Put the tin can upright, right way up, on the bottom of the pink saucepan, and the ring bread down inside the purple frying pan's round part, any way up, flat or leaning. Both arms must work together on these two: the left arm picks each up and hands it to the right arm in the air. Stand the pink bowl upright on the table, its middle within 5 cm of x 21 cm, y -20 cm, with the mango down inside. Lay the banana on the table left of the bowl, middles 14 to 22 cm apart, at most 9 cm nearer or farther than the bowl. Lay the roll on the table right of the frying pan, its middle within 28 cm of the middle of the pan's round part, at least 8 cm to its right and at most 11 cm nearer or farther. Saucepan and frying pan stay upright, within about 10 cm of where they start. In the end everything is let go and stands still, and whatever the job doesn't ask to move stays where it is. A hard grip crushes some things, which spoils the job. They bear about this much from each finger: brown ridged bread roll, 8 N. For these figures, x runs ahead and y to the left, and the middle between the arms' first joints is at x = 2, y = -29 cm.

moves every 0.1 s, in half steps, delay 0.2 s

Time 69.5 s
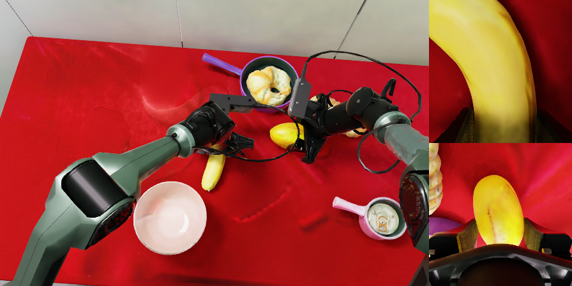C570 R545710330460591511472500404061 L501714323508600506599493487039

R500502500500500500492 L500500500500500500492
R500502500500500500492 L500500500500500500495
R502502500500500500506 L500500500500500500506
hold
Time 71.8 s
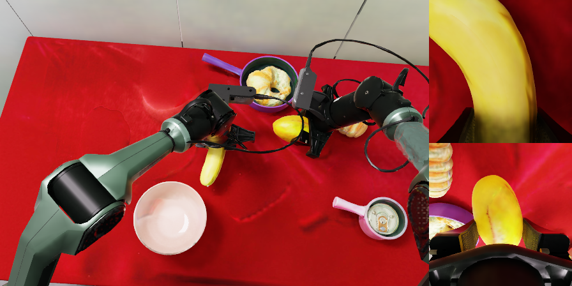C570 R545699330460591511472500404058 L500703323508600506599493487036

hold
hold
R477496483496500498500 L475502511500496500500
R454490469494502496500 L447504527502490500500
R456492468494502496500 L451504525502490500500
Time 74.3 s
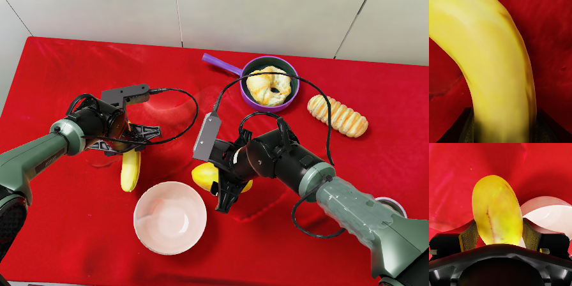C570 R500688298467594507471496405058 L450704320506600507599493516037

R450492471504504504500 L461508456
R440488471506504508500 L465508444
R428484466507504510500 L460510430
R424490462507504510500 L460518424
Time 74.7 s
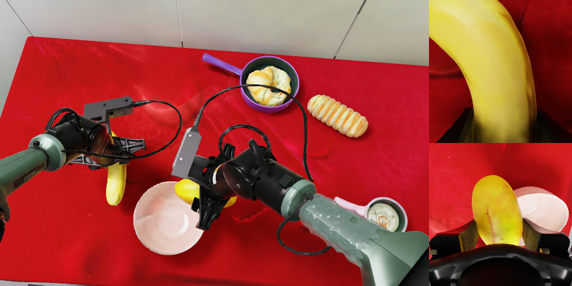C570 R491687290467594507470497405058 L443704312506600506598493518037

R426498462505504510500 L464522424502506502500
R445506475504504508500 L473520443502506502500
R457530484502504506500 L480530459
R465550490 L484538469
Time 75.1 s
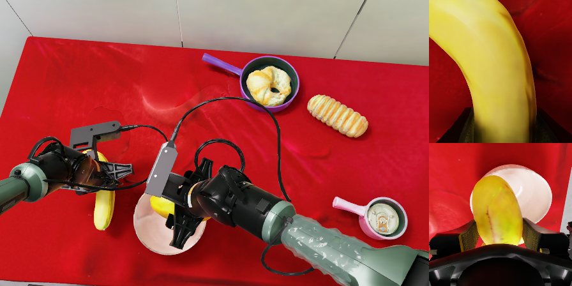C570 R480684283463592510469498405058 L437706299505600506598494517037

R476572495 L487542481
R488580499 L491542488
R498572500 L494536492
R500562502 L494524494
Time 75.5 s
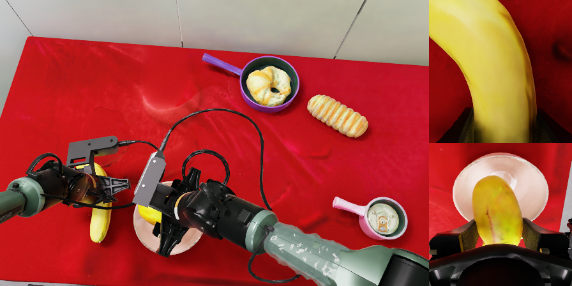C570 R474690281461591511467498405058 L435710294505600507599494514037

R500554502 L494516494
R500550500 L494512492
R502546500 L494512492
R502538500 L494512492
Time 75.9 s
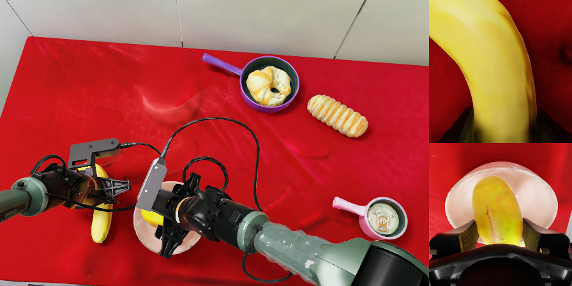C570 R474698281462592512468499405058 L435712294506600508599493514037

R502534500 L494512492
R502534500 L496510494
R504534500 L498506496
R504536500 L498504498
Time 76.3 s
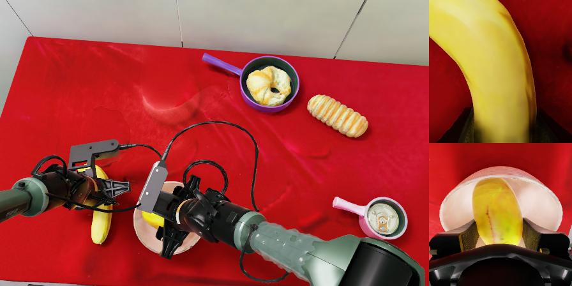C570 R474702281461591512468499405058 L435713294505600507599494514037

R504534500
R504528500
R506522500
R506518502
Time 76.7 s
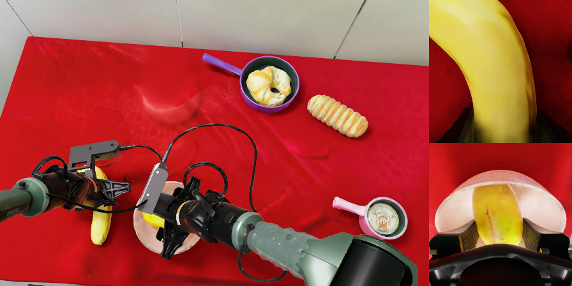C570 R474704281461591512468499405058 L435714294505600507599494515037

R506518502
R506516500
R504512498
R504506500
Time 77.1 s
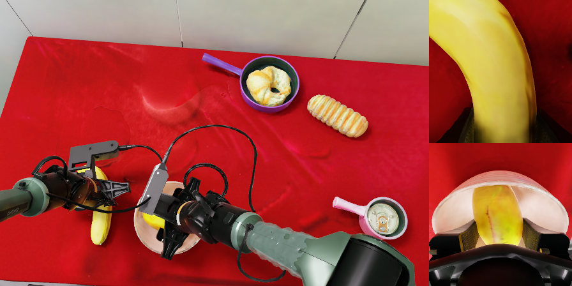C570 R474705281461591512468499405058 L435714294505600507599494515037

hold
hold
hold
R500500500502500502519 L500500500500500500522
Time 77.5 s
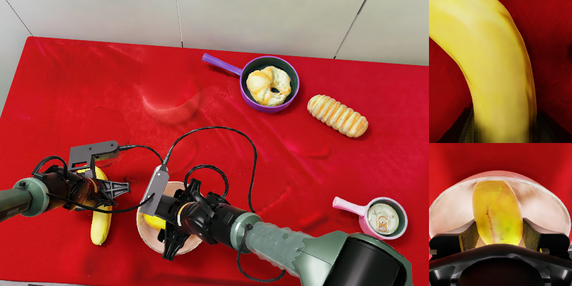C570 R474707281461592512468499405058 L435714294505600507599494515037

R500500500500500500519 L500500500500500500522
R500500500500500500511 L500500500500500500512
hold
hold
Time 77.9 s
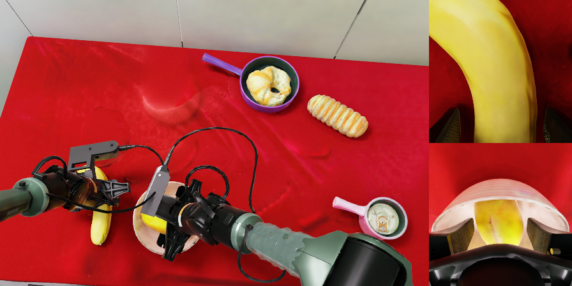C570 R474707281462592512468499405076 L434714294505600507599494515057

hold
R506480498 L500478498
R514462495 L500458498
R524438491 L498430494502502500500
R533422488 L498412492504500498500
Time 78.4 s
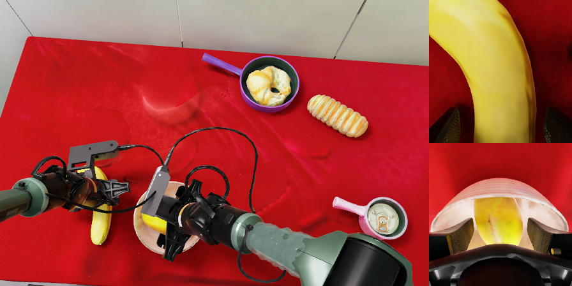C570 R475706280462592511468498405076 L434713294505600508599494515057

R543420490 L500404492512500493500
R550422491500504500500 L501404490517498489500
R564436498500508500500 L499412486527498484500
R576446506502512500500 L499422480533498482500
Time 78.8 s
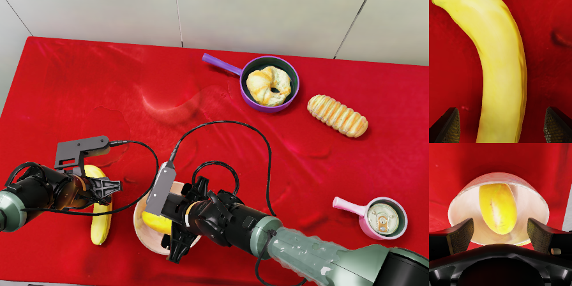C570 R479694279460591511468498405076 L433700292506599512599492514057

R558466507502510500500 L499450480523498487500
R563476510502512500500 L501458486523498487500
R573482516502516502500 L502460492525498487500
R579484518504518502500 L502460494525498487500
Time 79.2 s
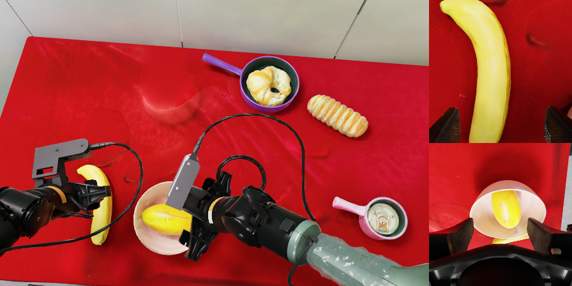C570 R488686280460591514462498407076 L433689289513596526598483514057

R581486519504522504500 L504470500520500491500
R579484524506524506500 L504480504512500493500
R582484527508526506500 L504488506506500496500
R582486527508526508500 L506490506506500496500
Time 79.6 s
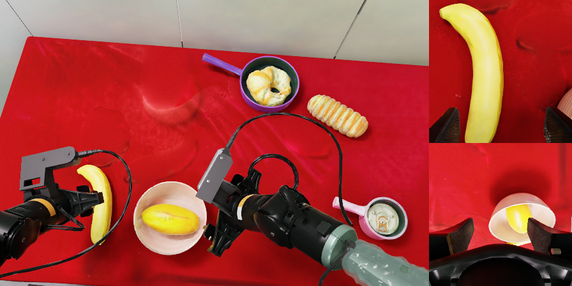C570 R501685282462591518453498412076 L432685288517592536597477512057

R584486527508528508500 L506490506
R580486526510528507500 L506490506
R580486526510528507500 L504492504
R582486525510530507500 L502496502
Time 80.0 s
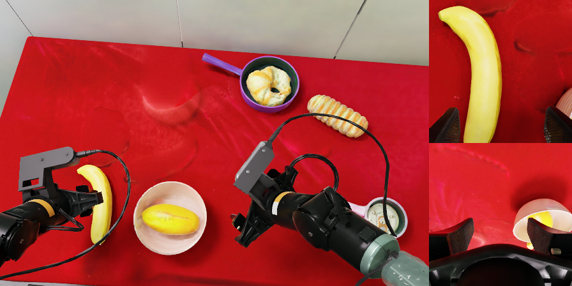C570 R515683286463589527440499420076 L432684288518591537596476512057

R576486526510528505500
R573486524510528505500
R569486522512528505500
R563488520510526503500
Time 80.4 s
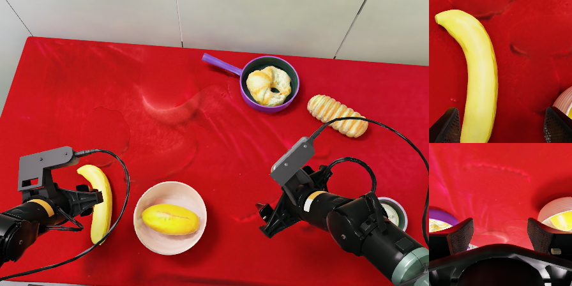C570 R528682290466587537427501431076 L433684288519590539596475512057

R549490517508520504500
R541490514508516504500
R535492512508514502500
R529492510506512502500
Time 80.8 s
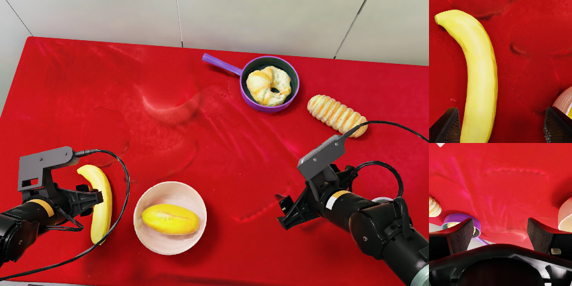C570 R538681293470584544419502442076 L433684288519590539596475512057

R525492509506510502500
R522492507506510502500
R520492507506508502500
R518492507506508502500
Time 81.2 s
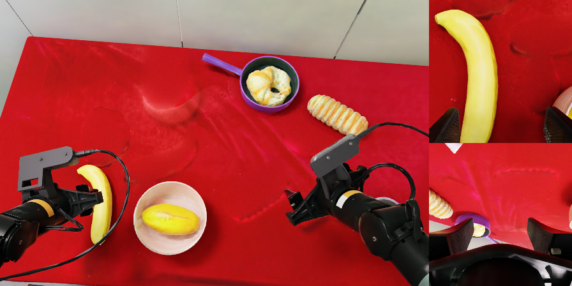C570 R543680294472583548415502447076 L433684288519590539596475512057

R518492507506508502500
R514494505504506502500
R508494504
R504494502
